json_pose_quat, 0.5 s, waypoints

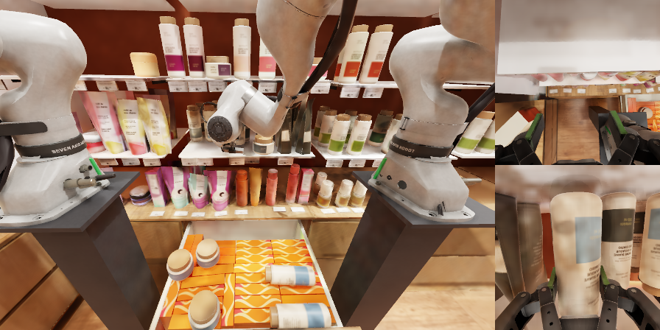R 346 13 663, 98 -13 -18, 13 99 0, 57. L 137 683 956, 49 -1 -87, 1 -100 2, 91. Camera -427 -3 851, 89 -3 -46, -2 -100 1
{"right": {"position": [0.346, 0.013, 0.663], "rotation": [0.640, 0.051, 0.766, -0.041], "gripper": 0.057}, "left": {"position": [0.137, 0.683, 0.956], "rotation": [0.008, 0.968, 0.009, 0.251], "gripper": 0.091}}

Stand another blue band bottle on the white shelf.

{"right": {"position": [0.359, 0.029, 0.659], "rotation": [0.649, 0.040, 0.759, -0.033], "gripper": 0.017}}
